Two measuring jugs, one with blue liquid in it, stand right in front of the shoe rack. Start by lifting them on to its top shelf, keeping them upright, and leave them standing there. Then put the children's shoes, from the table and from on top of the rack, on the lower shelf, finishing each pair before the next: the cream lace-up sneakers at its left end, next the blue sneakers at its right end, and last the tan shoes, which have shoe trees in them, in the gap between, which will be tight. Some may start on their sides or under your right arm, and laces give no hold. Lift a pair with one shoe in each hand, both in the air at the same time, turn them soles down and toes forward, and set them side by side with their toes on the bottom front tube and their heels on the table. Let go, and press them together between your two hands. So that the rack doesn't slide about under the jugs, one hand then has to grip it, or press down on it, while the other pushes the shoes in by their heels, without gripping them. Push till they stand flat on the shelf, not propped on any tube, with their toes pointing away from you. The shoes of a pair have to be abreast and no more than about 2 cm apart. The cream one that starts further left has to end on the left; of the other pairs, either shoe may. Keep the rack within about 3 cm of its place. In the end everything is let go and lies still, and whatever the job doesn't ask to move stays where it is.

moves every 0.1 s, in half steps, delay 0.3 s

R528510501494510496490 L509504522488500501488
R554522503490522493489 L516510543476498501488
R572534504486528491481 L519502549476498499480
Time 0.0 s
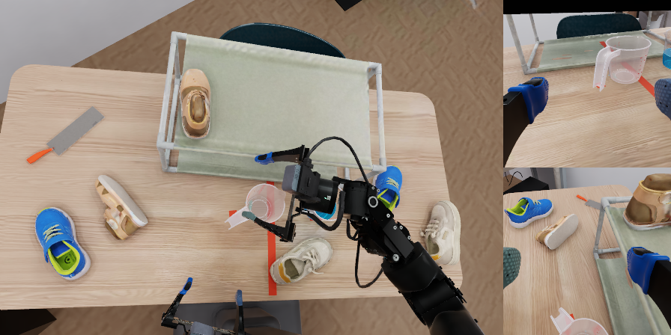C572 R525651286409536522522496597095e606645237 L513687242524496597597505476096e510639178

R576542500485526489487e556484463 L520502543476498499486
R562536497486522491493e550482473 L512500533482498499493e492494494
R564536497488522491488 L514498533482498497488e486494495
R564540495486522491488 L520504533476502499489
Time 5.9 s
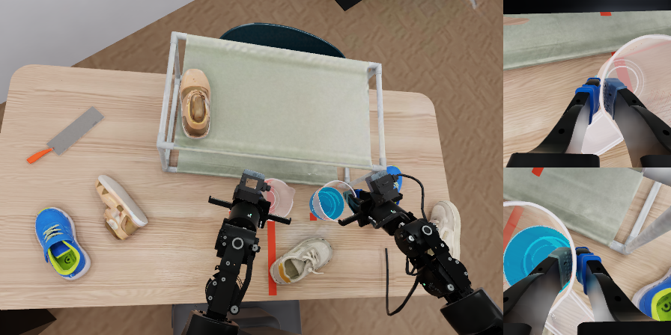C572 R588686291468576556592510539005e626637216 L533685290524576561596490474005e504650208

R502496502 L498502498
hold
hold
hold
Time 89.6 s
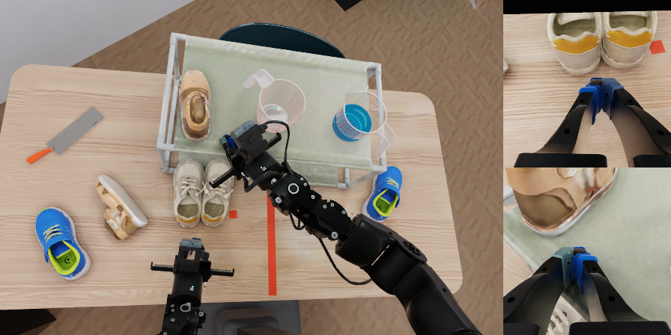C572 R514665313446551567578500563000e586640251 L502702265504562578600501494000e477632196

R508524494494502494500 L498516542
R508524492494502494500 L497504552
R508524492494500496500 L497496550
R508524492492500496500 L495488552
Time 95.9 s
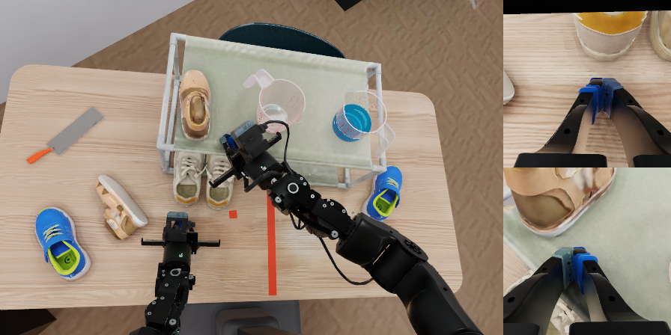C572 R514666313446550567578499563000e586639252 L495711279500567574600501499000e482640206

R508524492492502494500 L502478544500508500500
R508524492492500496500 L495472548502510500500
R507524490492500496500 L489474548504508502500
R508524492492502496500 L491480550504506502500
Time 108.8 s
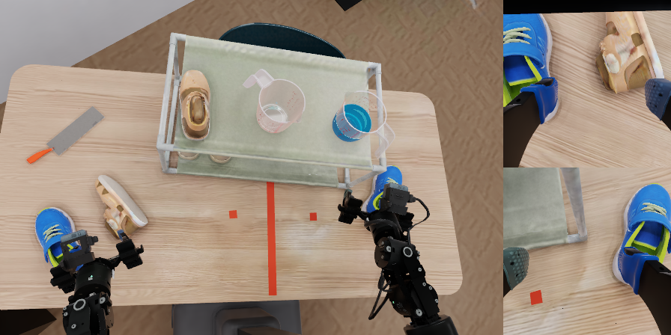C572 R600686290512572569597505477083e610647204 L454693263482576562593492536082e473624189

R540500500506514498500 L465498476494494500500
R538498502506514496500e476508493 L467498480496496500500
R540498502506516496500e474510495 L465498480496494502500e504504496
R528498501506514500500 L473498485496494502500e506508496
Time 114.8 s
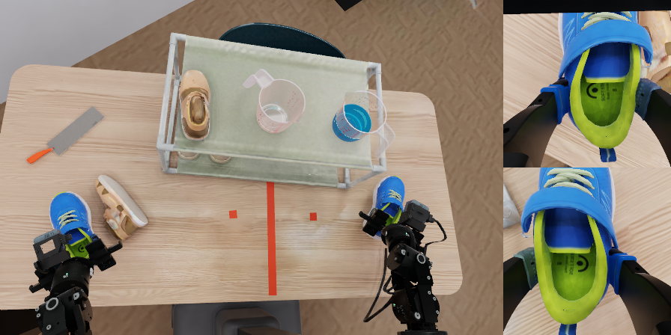C572 R614697277524581554589503455052e602648197 L449691262480582554589492546052e473625190

R428518452498480504490e474486461 L574492508504514498490
R452514467498488504490e479492475 L552498505502510496490
R449512479498488506490 L554502503500510496490
R439508489502482504490 L566504505500512498490
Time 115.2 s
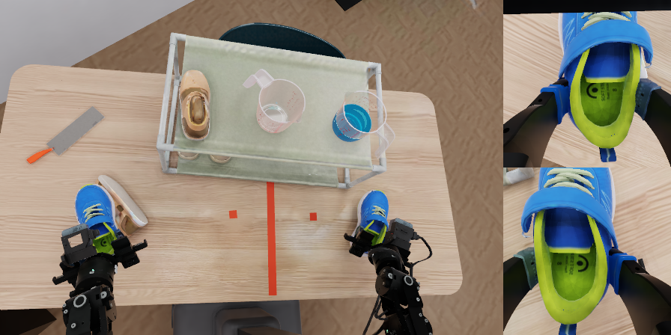C572 R603700268518581555594503466052e600646189 L461687265484580558592491537052e474624188

R428510490502480504490 L580502510502516496490
R444506505504480504490 L578506510504514496490
R457500522506480502490 L579508514504514496490e518526503
R468496532506482500490 L577510514504514496490
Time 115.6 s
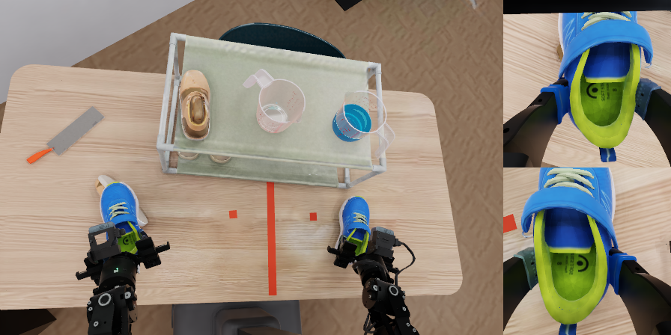C572 R595701265511582557596505474052e597645187 L470688265489580558594490532052e475625187

R479488557510482499490 L577508516504514496490
R490484576514482497490 L577508518504514496490
R496482582516482497490 L579506518504514494490
R500494568512486497490 L579506518504514496490
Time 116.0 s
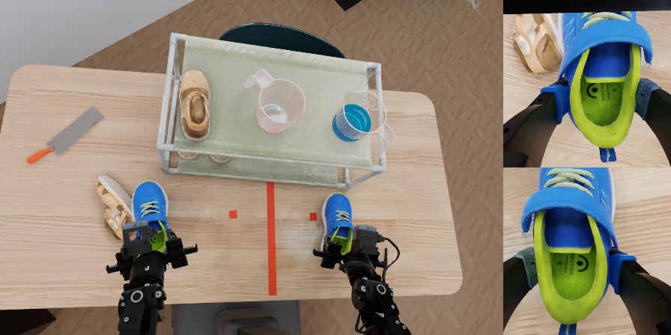C572 R587702268503581559599506486052e597646189 L483690267495580560597489523052e477628188

R501508554508490498490 L581506520504514498490
R502514540506492498490 L579506520502514496490
R501516528 L579502522504514496490
R499518516 L579502524504514498490
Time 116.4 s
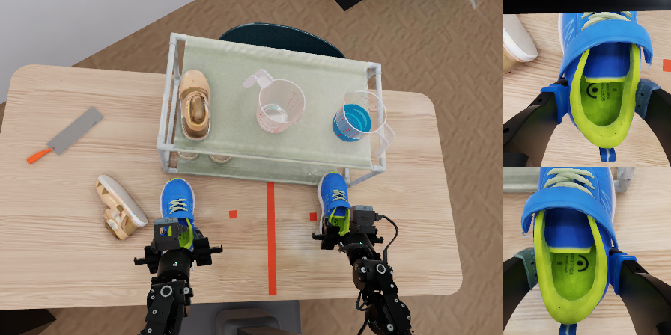C572 R586701280498576565600505497052e599649197 L496692269501579561598489514052e480633190

R497518510 L577504522504512498490
R496510508500500502516 L579504524504512498490
R494500508500500502516 L581504524502512498490
R494496508502500502514 L581502522502512498490
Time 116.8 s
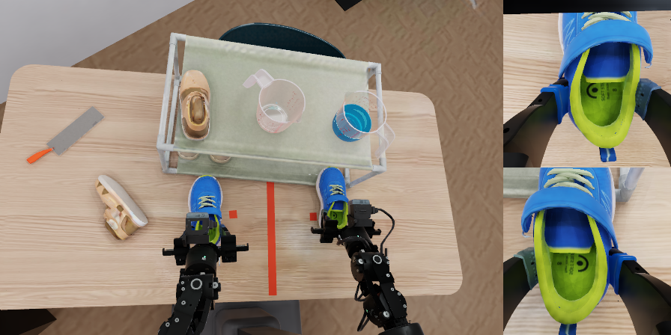C572 R588706283498575566600503500052e599651201 L512694272507578562599488504052e485639195

R494476504 L579500526504512498490e549532523
R494456502 L583502526504514498490e555532523
R496448500 L581502522504512496490
R510466493498498502500 L583500522504512498490
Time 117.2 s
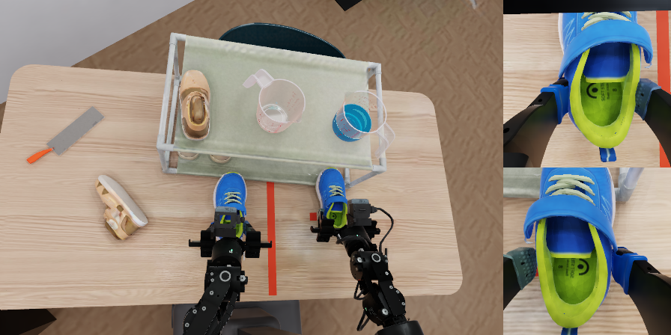C572 R587704284497575567600504500066e599651202 L525696275510578561599490497052e491644200

R521476491498496504500 L583502522504512500490
R527482489498494504500 L583498524504512498490
R539500490498492508477 L581500524502512498490
R553516491495488512477 L583502526502514500490
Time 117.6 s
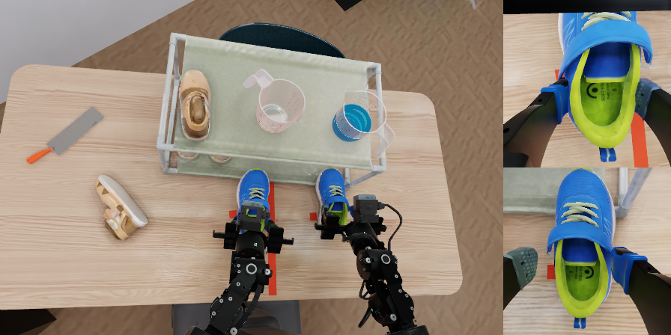C572 R588696285495574567600506501066e601650200 L538698278514578561599490489052e499649205

R563522491494490508487 L581502524504512498490e554510533
R554528505494492506476 L575510524504510498490e554506531
R541536516496492508477 L571522522504508498490
R522540533498494508466 L553524517502506498490
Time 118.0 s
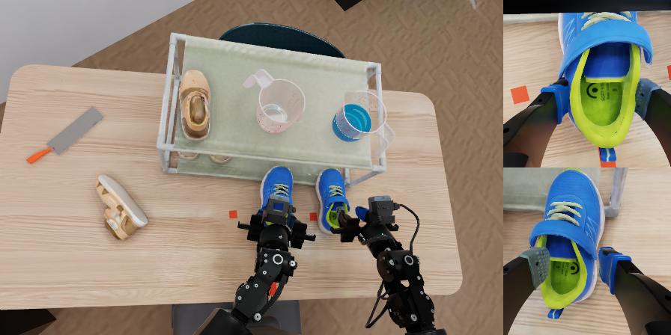C572 R595696283484574565599514508044e606648200 L551700282518578560598491482052e508651211

R514546543496496506478 L535520512
R496524532500494506491 L520508509502502498516
R499504520 L516500505502504498516
R496498508 L512498501500504498513
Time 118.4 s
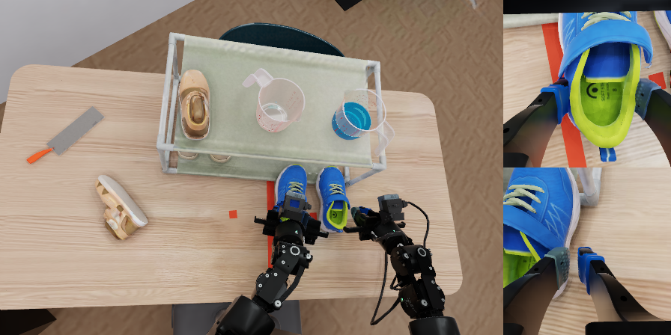C572 R600704286478575562597519511005e610648205 L559705284519578560598491480052e514652215

R496500504 L510496501
L508496500
L508496500
L508498500
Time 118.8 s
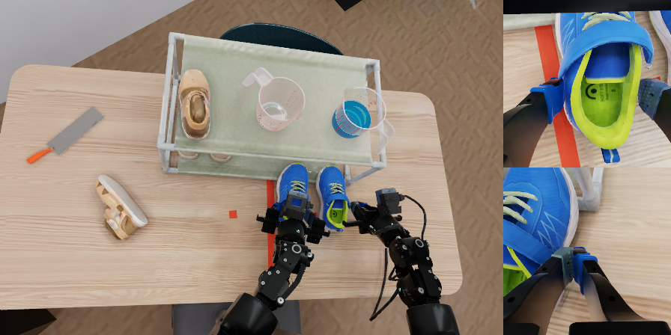C572 R601705289476574562597521513000e609649209 L560706285520577561597491479066e516652216

L506478500
L504462500
L500464502e480500507
L496476498e478500507
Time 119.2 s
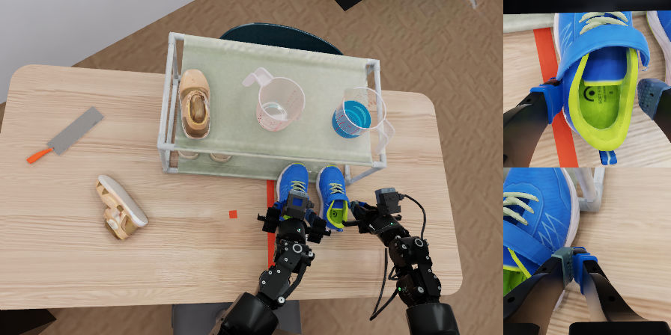C572 R600706289475574562597521513000e609649210 L561705285521578559597490479066e515652216

L492480498
L496474504
L496480502
L496482502
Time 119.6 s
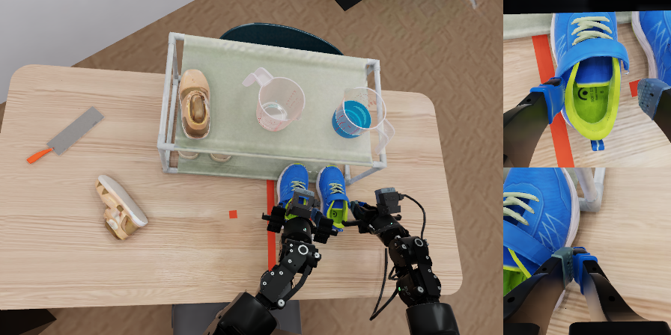C572 R600706289475574562597521513000e609649210 L562699285522577560597489478066e514652216

L494486500
L496486500
L496486500
L496490500
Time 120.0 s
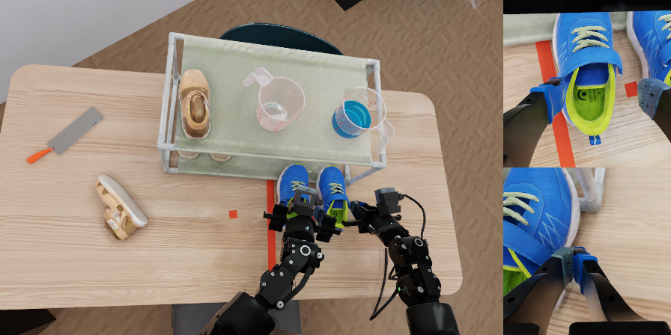C572 R600706289475574562597521513000e609649210 L562694285522576560597489478066e512652217

L496494502
L496500500
L496500500
L496500500
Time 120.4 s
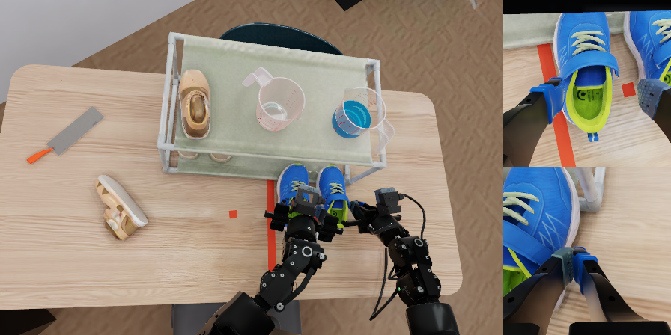C572 R600706289475574562597521513000e609649210 L563693285522576561597489478066e512652217

L496500500
hold
hold
hold
R506504502502500504500 L474508501500504496486
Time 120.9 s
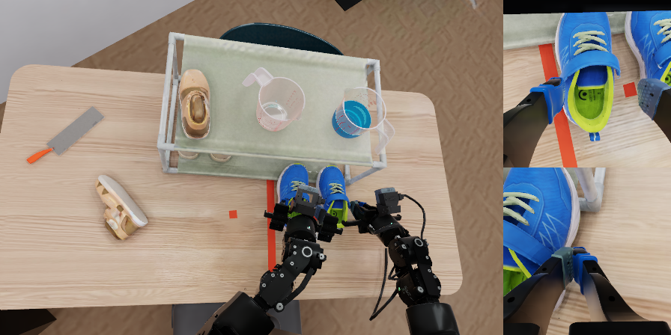C572 R600706289475574562597521513000e609649210 L562692285522576561597490478066e511651217

R510508503504500506500 L450516501500510492486
R512510503 L424528502498508492473
R510510503502500502500 L418536498498506494480
R508506504 L440528497498502498489
R506508502 L458532502496502498483
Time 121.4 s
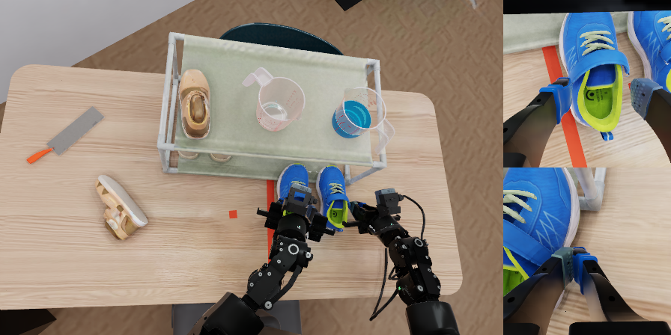C572 R600707289473573563596523514000e609649211 L558694286529575560595486472050e507651216

R504510502502500502500 L473534511496508494484
R504514500 L487544521496506492480
R504514500 L498548536498504492488
R500516502 L509556528498502494488
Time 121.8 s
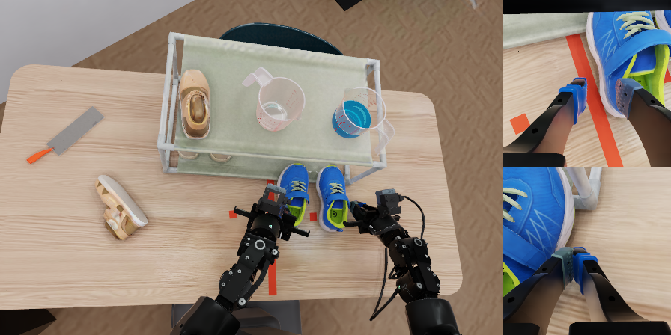C572 R601709290471571564596525515000e609649212 L548700285536574556592481466020e501650216

R498520502 L517556521
R486512501 L530534510
R474502503 L542510502
R470498502 L548492505
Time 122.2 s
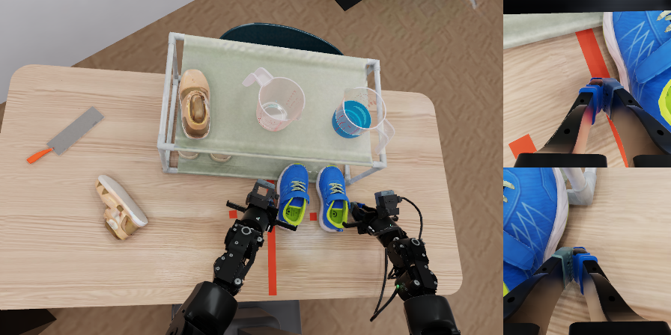C572 R602712289471571564596525515000e609649214 L547710290539574555591479465000e503650220

R472500499 L542492502
R472500499 L540496498
R466500496 L548496499
R474502493 L536496498
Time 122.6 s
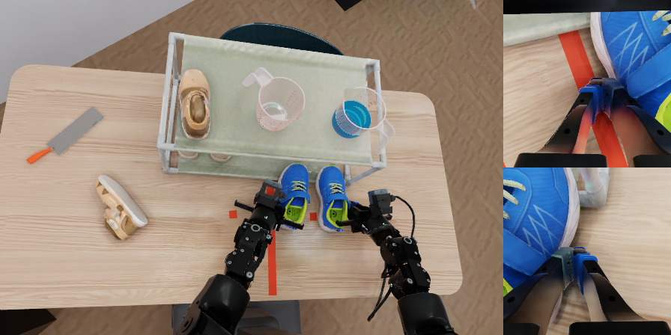C572 R598712291472571565596525514000e607650215 L552713291538574555591478465000e508650223

R484502491 L522496499e502498508
R494502494 L510496499e496498508
R494504494 L508496500
R504504494 L500498500
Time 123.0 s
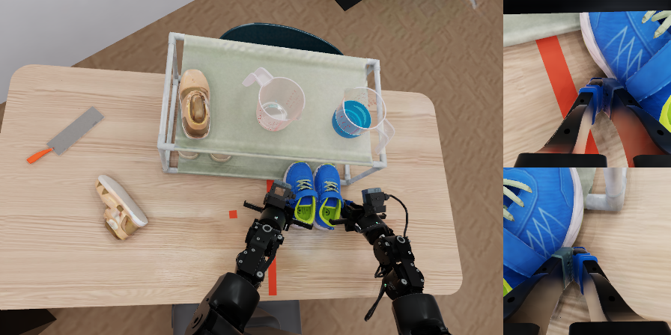C572 R594712291472571565596525514000e605651214 L557713291538574555592479466000e511650224

R512504493 L490498499
R523490489 L478478497502504498500
R531478488500502498500 L472456495
R529470484506504492500 L474442497506504500500
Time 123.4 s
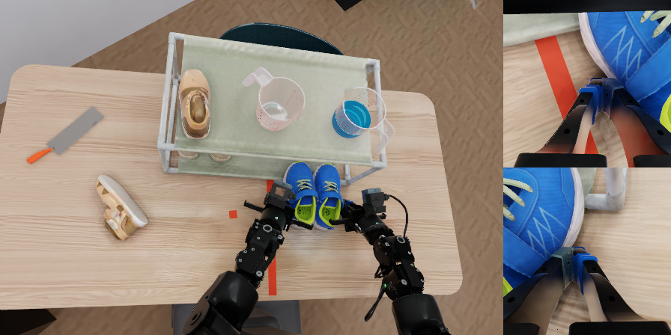C572 R594712291471571565596525515000e606650213 L557713291539574555591478465000e509650224

R519472479509504490500 L482436499510506501500
R511474475509504490500 L490428503512508501500
R509486482504504494500 L490456501506504500500
R507484480506504492500 L505462510506502502500
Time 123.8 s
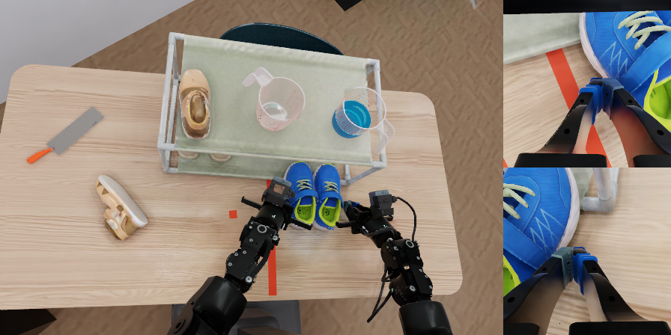C572 R597707289473569567596524515000e607649209 L555701291543570557589479459000e503650222

R505474480509506490500 L519456517506502504500
R503476478508504492500 L525448519510504503500
R497480476506504492500 L535442522510506501500
R491480474506506492500 L541442518508504500500
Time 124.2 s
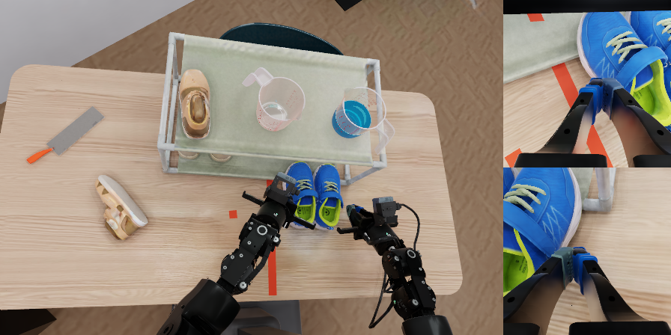C572 R597703286477567571597519514000e608648204 L554693292543569558588482457000e500649222

R487480475506506494500 L545438520510504501500
R483484473504506494500 L540430510510506499500
R480484471504506494500 L532426502508506498500
R474484471504506494500 L528420499510506499500
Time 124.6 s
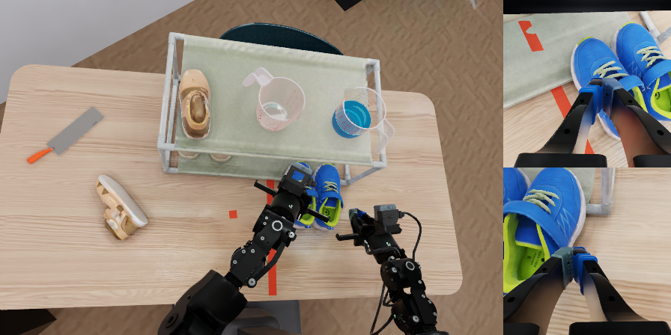C572 R595698282483563575599513512000e607647197 L561682296542567561588487453000e502648226

R481492477 L520450501506504498500
R471492474500504498500 L521456515508504500500
R464488468500506494500 L523454527508502504500
R452490461500504496500 L527458550514502507500
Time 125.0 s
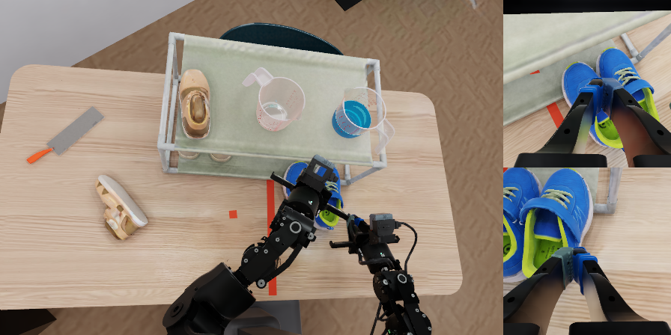C572 R592695279488562578599508509000e604646192 L565670296544564563586489450000e503648229

R460496466500504498500 L525476559512502507500
R469500472500504498500 L517492553508502506500
R479500481 L514490539508502504500
R481502481498504498500 L509504522e501486524
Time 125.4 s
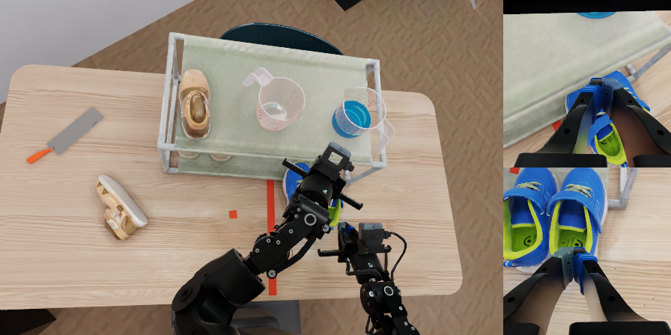C572 R585693274492561579600505506000e601644187 L568664303543562566586495449000e506646235

R481504483500504496500 L507516510e495490516
R479504483 L502522506
R485504485500504498500 L496520508
R489506485 L498518506
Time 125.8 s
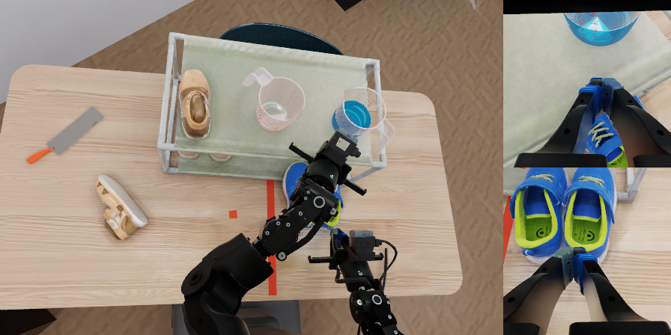C572 R580692270496560580600502504000e597644184 L572664309543560568585499447000e509644241

R487506487498502498500e506498498 L500518502
R489506487e510498501 L500520500
R491504489500500496500 L500522500e496494508
R496504492 L500524498e493492510
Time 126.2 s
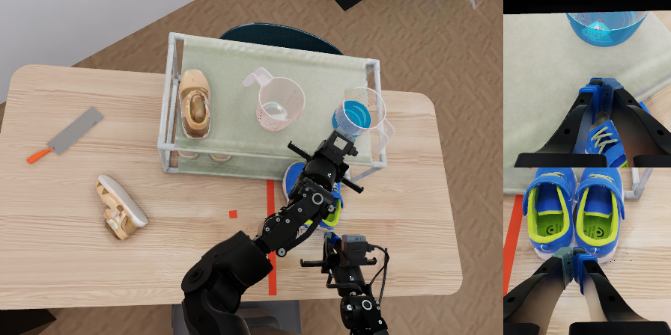C572 R577693268497560580600502502000e595643183 L571666311542558570585501448000e509643241

R500504494 L500520494496500504500
R502504494 L494520494494500504500
R504502496 L494520492494500504500
R504502496 L494520492494500504500
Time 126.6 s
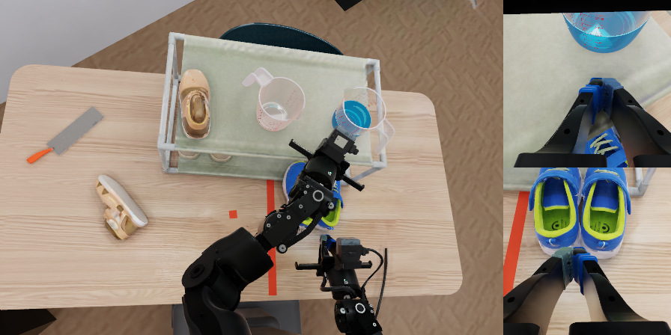C572 R575693267498560580600501502000e596643183 L572666312543557570585501448000e509642243

R504502496 L494520492494500504500
R502502498 L494518492494500504500
L494518492494500502500
L494518492494500502500
L494518492494500504500
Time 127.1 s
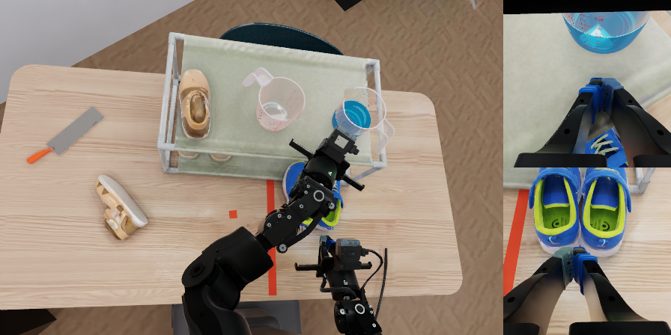C572 R575693267498560580600501502000e595643183 L572666313543556571585501448000e509642243

L494516492494500504500
L494516492494500504500
L494516492494500504500
L494516492494500504500
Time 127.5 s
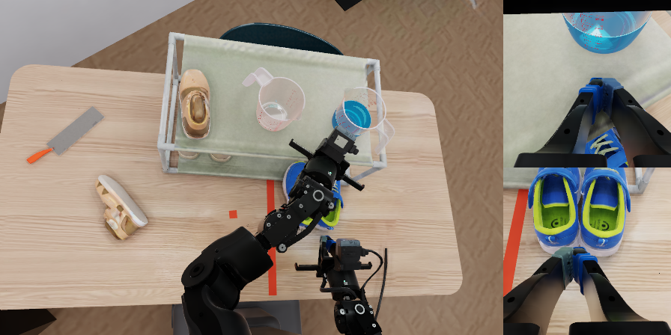C572 R575693267499560580600500501000e595643183 L572666313543557570585500448000e509642243

L494516492494500504500
L494516492494500504500
L494516492494500504500
R512528497494504500500 L494518492494500504500
R524556491486508501500 L494520492494500504500
R520542495490506501500 L494520492494500504500
R518538503492504500500 L494522492494500504500
R522552503490506501500 L494522492494500504500
R528564499486508501500 L496524492494500504500
R519542523494506502500e508520538 L497522490494500504500
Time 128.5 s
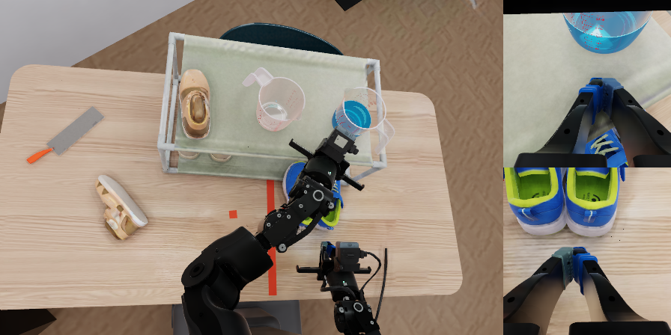C572 R579702264502566575600499498000e595644185 L572666313543556571585500448000e509642243

R510522545e508522544 L497522488494500504500e490494505
R505502554 L499522488492500504500e490494507
R503494552 L499522488492504504500
R505486554 L499520488492502504500
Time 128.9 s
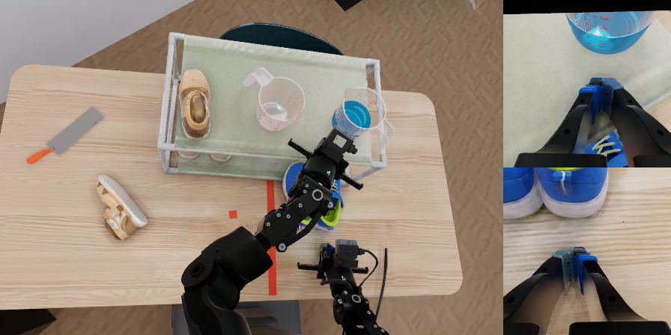C572 R583713266504572569600501494000e595647190 L572666313542556572586501449000e508642243

R511482561500500500500 L497520486492502504500
R514478567 L497520486492502504500
R514474571 L497520488492502504500
R507484520 L497522488492502504500
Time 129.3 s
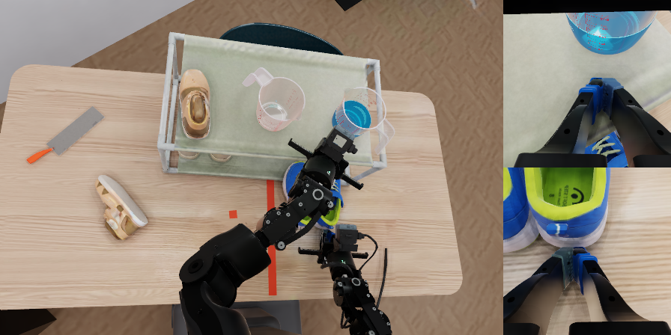C572 R584712274504573568600500494000e596650196 L572666313542556571586501449000e507641244

R499494472 L499522488492502504500
R484512433500496500500 L497520488494500504500
R472522420496496502500 L497520488494500504500e492494506
R447518441496490502500 L497520488492500504500e492494506
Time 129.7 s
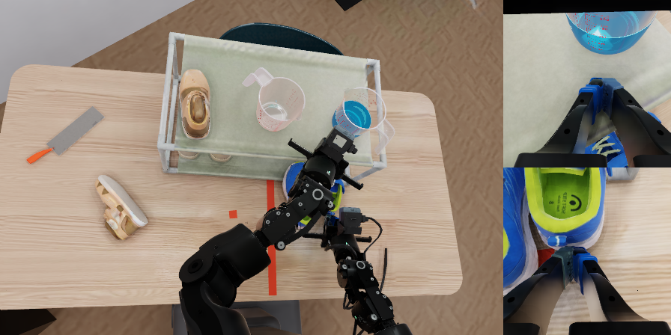C572 R585709279504570571600500494000e596651199 L572666313543556571586501448000e507641245

R428512460496486502500 L499520488492502504500
R447504483498490504500 L499522488492502504500
R452502501498494504500e495506514 L497520488492502504500
R445502513498492502500e493512526 L497520488492502504500
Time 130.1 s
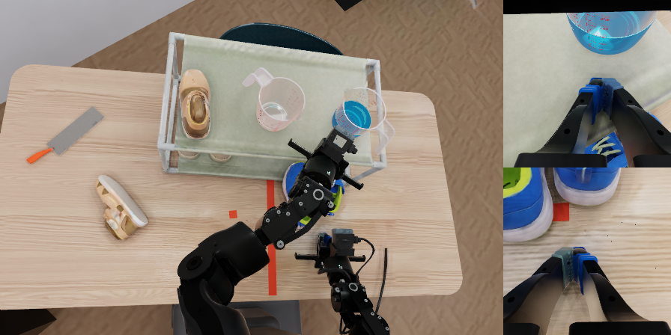C572 R579712269501571570600499499000e595649193 L572666313542556571586501449000e507640245

R454496532500492502500 L499520488494502504500
R480492543 L499520488494502504500
R487486555504504500500 L499520488492502504500
R481482561504506500500 L497520488492502504500
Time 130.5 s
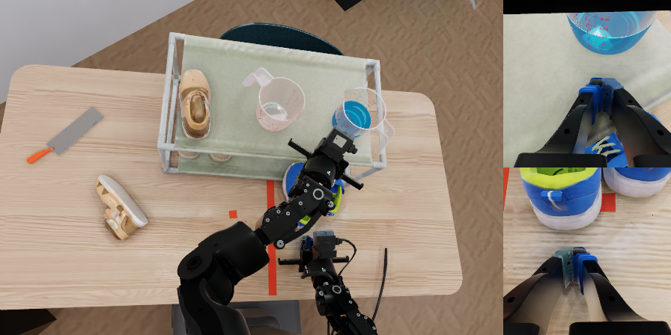C572 R569713268496573568600501504000e593650195 L572666313542556571586501449000e507640246

R474476567506510502500 L497520488492502504500
R472474569506512502500 L499520488494502504500e492494506
R485470527508506502500e497502514 L497520488494500504500e492494506
R499464488512500503500e519494477 L499520488494502504500
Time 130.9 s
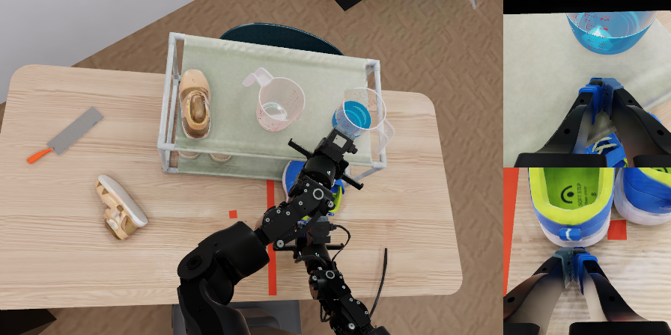C572 R566712278500574568600500500000e591652201 L572666313542556571586501448000e506640246

R520458469518496499500 L497520486492502504500
R532464464516498499500 L497520488492502504500
R530468472514498499500 L497520488492502504500
R527472481512498499500 L497520488492502504500
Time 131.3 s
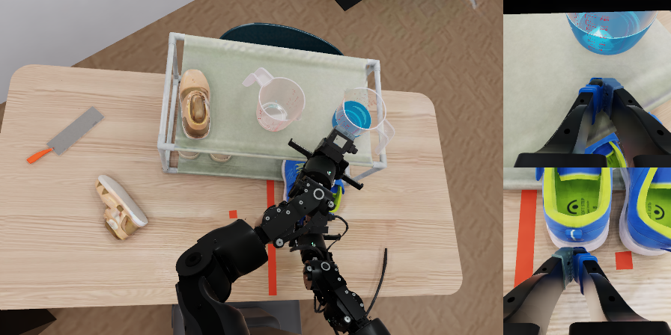C572 R565704280501567574600501498000e591652202 L572666313542556571586501449000e506639247

R525476489510498499500 L497520488492500504500
R520480493508498498500 L499520488492500504500
R516484495506498498500 L497520488492500504500
R514486495506498500500 L499520488492502504500
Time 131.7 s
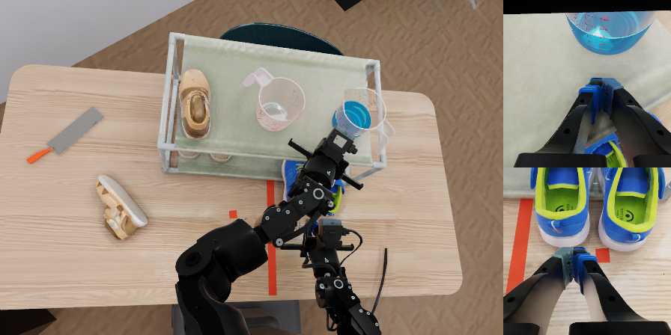C572 R570699277501560580600500499000e595650195 L572666313542556571586501448000e506639247

R512488497506498500500e499494484 L499520488492502504500
R512488497506498500500e497494484 L497520488492500504500
R510488495506500500500 L497520488492500504500
R506488496 L497520488492500504500
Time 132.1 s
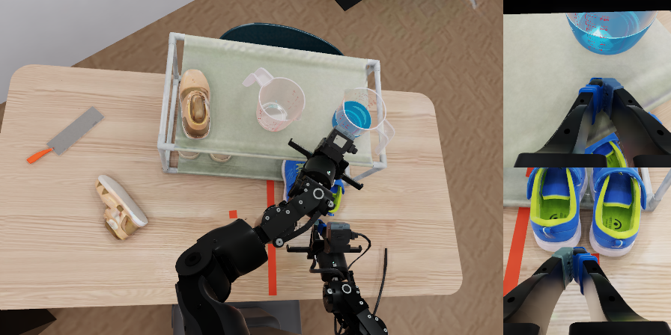C572 R572696276500556583600500500000e597648193 L572666313542556571586501448000e506639247

R504494496 L497520488492500502500
R502496498 L499520488492500502500
L497520488492500504500
L497520488492500504500
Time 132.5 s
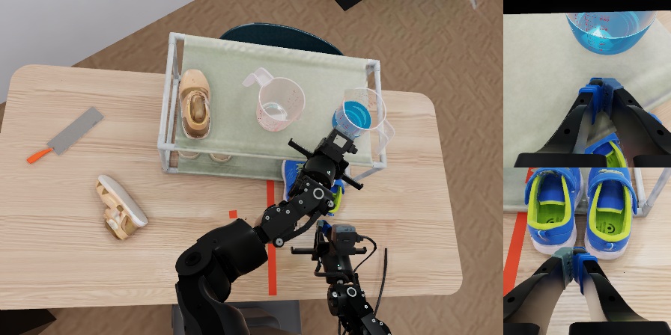C572 R574693276500554584600500501000e597647191 L572666313542556571586501448000e506639247

L499520488492500504500
L497520488492500504500
L499520488492500504500
L497520488494500504500
L499520488494502502500
L499520488492502502500
L497520488492500504500
L497520488492500504500
L497520488492500504500
